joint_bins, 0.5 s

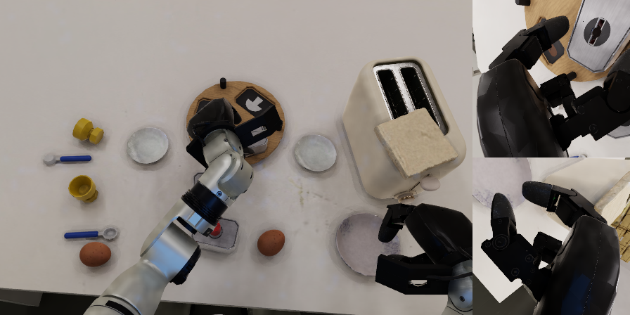R joints 27 -48 -32 -40 -22 15 53, 195 -236 113, -5 26 -97, 99 16 0, 20, tips 5 71 130, 4 99 126, -40 44 61. L joints -50 -9 -22 34 35 67 0, 411 2 63, 18 -50 -85, -93 -36 1, 62, tips -7 -48 133, -8 -121 135, -41 -42 56. Camera 50 -8 677, 45 3 -89, 6 -100 0

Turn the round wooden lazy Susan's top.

128 128 128 128 128 128 128 73 128 128 128 128 128 128 128 128 128 128 175 84 92 135 129 79 131 129 125 128 128 129 128 128 128 128
